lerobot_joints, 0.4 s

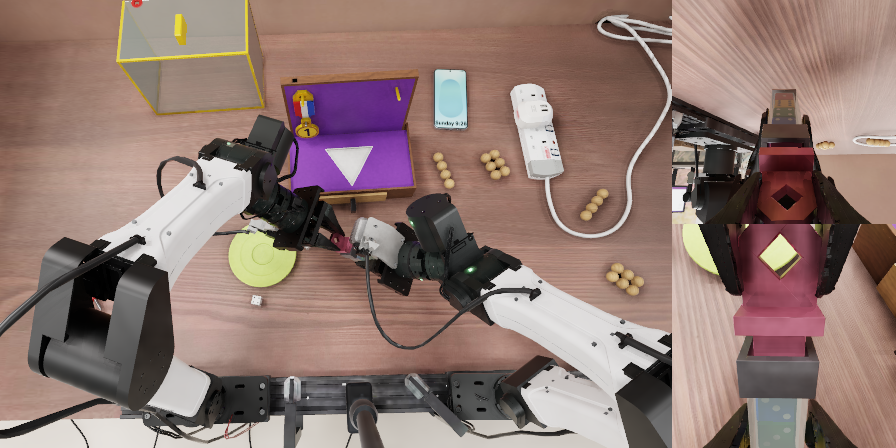R joints 33 81 30 -1 -26 -29, 227 -15 75, 23 66 -72, 94 -34 -1, 22. L joints -21 101 64 -54 47 -91, 247 35 119, -24 -68 -69, 95 -32 -2, 24. Camera 63 33 785, 30 0 -95, -1 -100 -1
{"right_j1.pos": 33.3, "right_j2.pos": 81.2, "right_j3.pos": 29.8, "right_j4.pos": -0.9, "right_j5.pos": -25.6, "right_j6.pos": -29.0, "right_grip.pos": 23, "left_j1.pos": -20.7, "left_j2.pos": 101.3, "left_j3.pos": 64.5, "left_j4.pos": -53.7, "left_j5.pos": 46.6, "left_j6.pos": -90.6, "left_grip.pos": 25}

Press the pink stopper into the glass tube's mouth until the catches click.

{"right_j1.pos": 33.2, "right_j2.pos": 81.2, "right_j3.pos": 29.9, "right_j4.pos": -0.7, "right_j5.pos": -25.7, "right_j6.pos": -29.0, "right_grip.pos": 12, "left_j1.pos": -22.2, "left_j2.pos": 101.4, "left_j3.pos": 62.9, "left_j4.pos": -50.4, "left_j5.pos": 45.6, "left_j6.pos": -93.1, "left_grip.pos": 14}
